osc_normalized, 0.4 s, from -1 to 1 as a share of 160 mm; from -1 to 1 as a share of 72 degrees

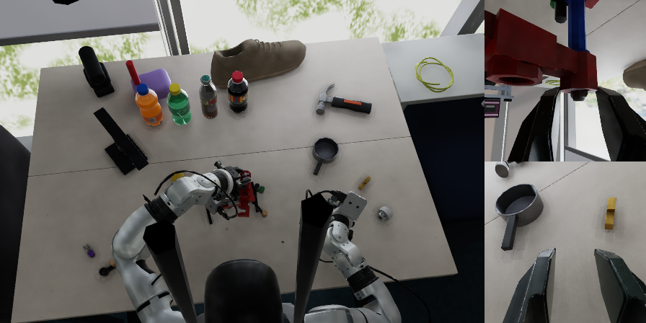R 331 -282 67, 81 -38 -45, -51 -84 -21, 30. L 363 -15 175, 45 -57 -69, 79 61 0, 27. Camera -27 12 1047, 44 -3 -90, -8 -100 -1

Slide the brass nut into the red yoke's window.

[0.127, -0.190, -0.126, -0.062, 0.080, -0.144, 0.25, 0.000, 0.000, 0.000, 0.000, 0.000, 0.000, 1.00]
